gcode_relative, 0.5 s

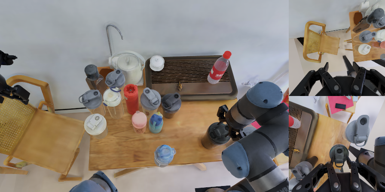R 281 -324 220, 0 0 -100, -95 -32 0, 51. L 397 447 354, 0 1 -100, -14 -99 -1, 87. Camera 63 13 997, 45 -3 -89, -7 -100 0

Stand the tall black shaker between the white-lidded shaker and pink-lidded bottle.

T1 G91 G1 X-0.6 Y0.3 Z-12.7 A0.0 B0.0 C0.0 S50.8
T2 G91 G1 X0.0 Y0.0 Z0.0 A0.0 B0.0 C0.0 S87.5
